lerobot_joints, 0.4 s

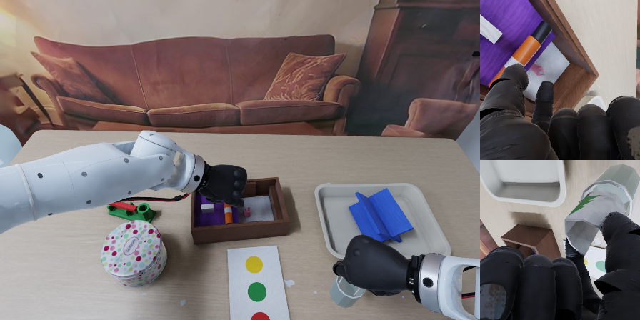R joints -134 -34 105 -127 -92 -36 -3, 306 -252 119, -2 4 -100, -74 -67 -1, 37, tips 3 -125 192, 4 -171 194, -6 -136 119, 4 -134 105, 26 -135 103. L joints 18 -58 6 -76 88 -29 20, 502 16 107, 12 10 -99, 10 -99 -9, 26, tips 15 134 192, 19 172 188, -1 143 106, 14 142 90, 39 133 86. Camera 89 -14 686, 69 0 -73, -1 -100 -1
{"right_j1.pos": -133.6, "right_j2.pos": -33.8, "right_j3.pos": 105.2, "right_j4.pos": -126.7, "right_j5.pos": -91.7, "right_j6.pos": -35.7, "right_j7.pos": -3.2, "right_grip.pos": 41, "right_thumb_x.pos": 3.5, "right_thumb_y.pos": -124.9, "right_thumb_z.pos": 192.2, "right_index_x.pos": 3.7, "right_index_y.pos": -171.2, "right_index_z.pos": 194.4, "right_middle_x.pos": -5.7, "right_middle_y.pos": -135.8, "right_middle_z.pos": 118.8, "right_ring_x.pos": 4.1, "right_ring_y.pos": -134.5, "right_ring_z.pos": 105.0, "right_little_x.pos": 25.6, "right_little_y.pos": -135.4, "right_little_z.pos": 102.9, "left_j1.pos": 18.0, "left_j2.pos": -58.0, "left_j3.pos": 6.4, "left_j4.pos": -75.8, "left_j5.pos": 88.3, "left_j6.pos": -29.2, "left_j7.pos": 20.5, "left_grip.pos": 28, "left_thumb_x.pos": 15.5, "left_thumb_y.pos": 134.2, "left_thumb_z.pos": 191.5, "left_index_x.pos": 18.7, "left_index_y.pos": 171.9, "left_index_z.pos": 188.3, "left_middle_x.pos": -1.5, "left_middle_y.pos": 142.7, "left_middle_z.pos": 106.0, "left_ring_x.pos": 14.2, "left_ring_y.pos": 142.4, "left_ring_z.pos": 90.1, "left_little_x.pos": 39.4, "left_little_y.pos": 133.1, "left_little_z.pos": 85.9}

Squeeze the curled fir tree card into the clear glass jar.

{"right_j1.pos": -129.5, "right_j2.pos": -33.9, "right_j3.pos": 96.6, "right_j4.pos": -121.1, "right_j5.pos": -97.4, "right_j6.pos": -31.5, "right_j7.pos": -6.9, "right_grip.pos": 0, "right_thumb_x.pos": 3.3, "right_thumb_y.pos": -124.9, "right_thumb_z.pos": 192.3, "right_index_x.pos": 3.6, "right_index_y.pos": -171.3, "right_index_z.pos": 194.5, "right_middle_x.pos": -5.7, "right_middle_y.pos": -135.8, "right_middle_z.pos": 118.8, "right_ring_x.pos": 4.1, "right_ring_y.pos": -134.5, "right_ring_z.pos": 105.0, "right_little_x.pos": 25.6, "right_little_y.pos": -135.4, "right_little_z.pos": 102.9, "left_j1.pos": 18.0, "left_j2.pos": -58.0, "left_j3.pos": 6.4, "left_j4.pos": -75.8, "left_j5.pos": 88.3, "left_j6.pos": -29.2, "left_j7.pos": 20.5, "left_grip.pos": 30, "left_thumb_x.pos": 15.5, "left_thumb_y.pos": 134.2, "left_thumb_z.pos": 191.5, "left_index_x.pos": 18.7, "left_index_y.pos": 171.8, "left_index_z.pos": 188.2, "left_middle_x.pos": -1.5, "left_middle_y.pos": 142.7, "left_middle_z.pos": 105.9, "left_ring_x.pos": 14.2, "left_ring_y.pos": 142.5, "left_ring_z.pos": 90.1, "left_little_x.pos": 39.4, "left_little_y.pos": 133.2, "left_little_z.pos": 85.8}
